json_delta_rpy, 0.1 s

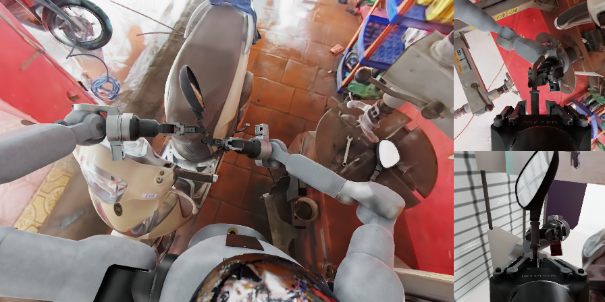R 347 128 371, -20 80 56, 17 59 -79, 9. L 374 142 382, 20 -95 -26, 37 32 -87, 34. Camera 95 34 962, 36 4 -93, 12 -99 0

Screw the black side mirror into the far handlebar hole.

{"right": {"grip": 0.00}, "left": {"position": {"x": 1.0, "y": -2.4, "z": -0.9}}}
